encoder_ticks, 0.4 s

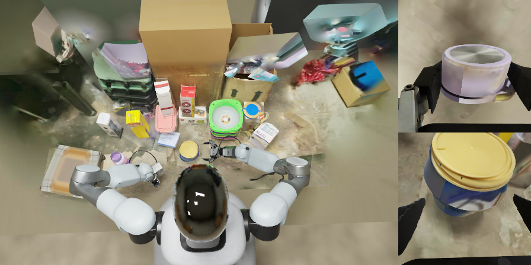R joints -15 50 -66 72 22 20 -15, 421 -4 158, 21 82 -54, 95 -4 30, 91. L joints 1 -35 93 -91 -60 34 -4, 261 309 58, 0 0 -100, -85 -53 0, 65. Camera 10 -2 1609, 35 1 -94, -3 -100 -2
1877,2620,1298,2872,2301,2273,1878,91,2064,1645,3103,1010,1368,2432,2003,65

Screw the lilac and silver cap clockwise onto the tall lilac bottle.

1877,2620,1298,2872,2301,2273,1878,92,2143,1654,2979,970,948,2393,1714,23
